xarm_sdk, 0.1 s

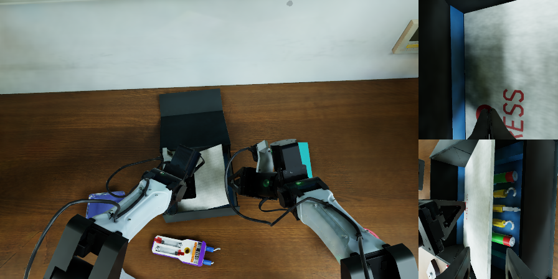R 376 -70 117, 33 66 -67, 7 -73 -68, 27. L 401 86 37, 37 4 -93, 8 -100 -1, 0. Camera 60 -7 941, 47 0 -88, -3 -100 -1
right.set_servo_cartesian([375.6, -69.8, 117.0, -134.6, -16.7, -10.9])
right.set_gripper_position(225)
left.set_servo_cartesian([400.5, 86.4, 37.3, -179.1, -21.9, 4.1])
left.set_gripper_position(0)

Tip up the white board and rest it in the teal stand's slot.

right.set_servo_cartesian([376.0, -65.3, 108.3, -134.8, -16.1, -10.9])
right.set_gripper_position(217)
left.set_servo_cartesian([398.4, 85.5, 34.2, -179.5, -20.9, 4.1])
